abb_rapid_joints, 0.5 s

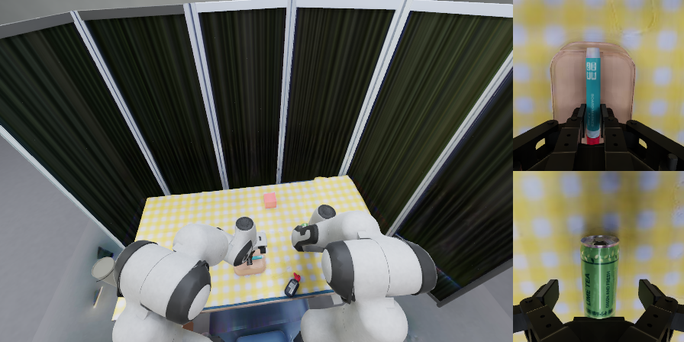R joints -15 0 10 -158 3 168 128, 430 -293 99, 16 -1 -99, 2 100 0, 85. L joints -18 5 -13 -152 3 157 9, 361 32 77, 0 0 -100, -100 -6 0, 15. Camera -71 -7 1138, 70 -2 -72, -7 -100 -3
T_ROB_R: MoveAbsJ [-15.0,0.2,9.7,-157.9,3.0,167.6,128.1], vmax, fine, tool0;
T_ROB_R: g_MoveTo 84.9;
T_ROB_L: MoveAbsJ [-17.9,4.9,-12.6,-152.3,2.5,157.0,8.6], vmax, fine, tool0;
T_ROB_L: g_MoveTo 14.9;

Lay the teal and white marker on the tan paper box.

T_ROB_R: g_MoveTo 85.0;
T_ROB_L: MoveAbsJ [-17.7,4.9,-12.7,-152.3,2.5,157.0,8.7], vmax, fine, tool0;
T_ROB_L: g_MoveTo 34.0;
